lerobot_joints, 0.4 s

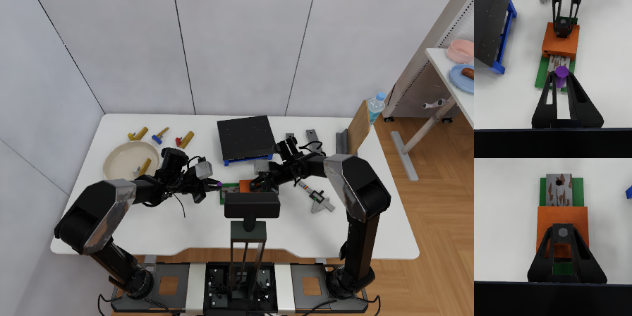R joints 30 112 -64 14 43 -54, 280 -42 60, -4 77 -64, 100 5 0, 22. L joints -27 93 -40 -12 -38 33, 260 77 103, 22 -82 -53, -97 -23 -5, 16. Camera -133 22 853, 56 -1 -83, 0 -100 1
{"right_j1.pos": 29.6, "right_j2.pos": 111.9, "right_j3.pos": -64.0, "right_j4.pos": 13.9, "right_j5.pos": 43.2, "right_j6.pos": -53.8, "right_grip.pos": 23, "left_j1.pos": -27.3, "left_j2.pos": 93.3, "left_j3.pos": -40.4, "left_j4.pos": -12.1, "left_j5.pos": -38.4, "left_j6.pos": 33.1, "left_grip.pos": 16}

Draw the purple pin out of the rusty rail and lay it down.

{"right_j1.pos": 29.6, "right_j2.pos": 111.9, "right_j3.pos": -64.0, "right_j4.pos": 13.9, "right_j5.pos": 43.2, "right_j6.pos": -53.8, "right_grip.pos": 0, "left_j1.pos": -25.3, "left_j2.pos": 90.2, "left_j3.pos": -58.1, "left_j4.pos": 24.9, "left_j5.pos": -31.2, "left_j6.pos": 49.3, "left_grip.pos": 0}
